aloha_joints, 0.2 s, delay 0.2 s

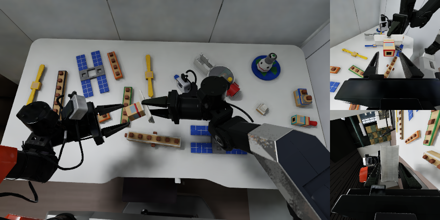R joints 32 126 -66 -49 52 85, 346 83 202, 3 98 -17, -15 -17 -98, 43. L joints -6 105 -18 -74 -58 4, 317 148 204, 42 -89 -17, -87 -45 19, 52. Camera 178 23 690, 32 2 -95, 8 -100 0
[-0.113, 1.832, -0.314, -1.284, -1.011, 0.068, 0.55, 0.554, 2.200, -1.152, -0.856, 0.911, 1.476, 0.46]

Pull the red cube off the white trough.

[-0.173, 1.872, -0.340, -1.312, -0.957, 0.046, 0.55, 0.554, 2.200, -1.152, -0.856, 0.911, 1.476, 0.00]
